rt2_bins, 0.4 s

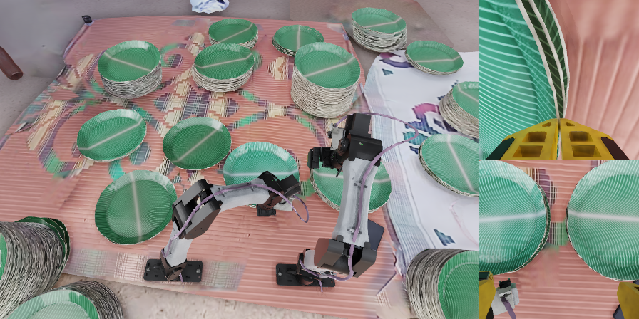R 285 -279 299, 46 1 -89, -3 -100 -2, 94. L 233 -86 69, 28 4 -96, -96 -4 -28, 2. Camera -185 -5 982, 57 2 -82, 3 -100 0

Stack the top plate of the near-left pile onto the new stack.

0 128 128 128 128 128 128 0 128 128 130 128 128 128 178
